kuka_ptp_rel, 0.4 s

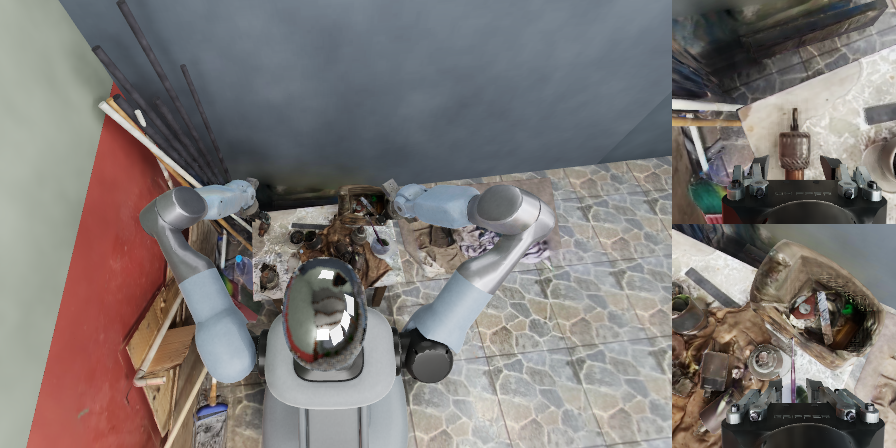R joints -105 -60 49 107 127 -23 2, 505 -177 186, 29 21 -93, 57 -82 -1, 26. L joints -53 -62 130 -78 -137 32 -2, 568 283 66, 16 -5 -99, -28 -96 0, 57. Camera -121 -19 1339, 47 0 -88, -1 -100 -1

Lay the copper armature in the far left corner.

L: PTP_REL {A1 -7.59, A2 -0.81, A3 4.08, A4 -4.27, A5 -2.00, A6 1.36, A7 1.71}
L: GRIP(57.8)
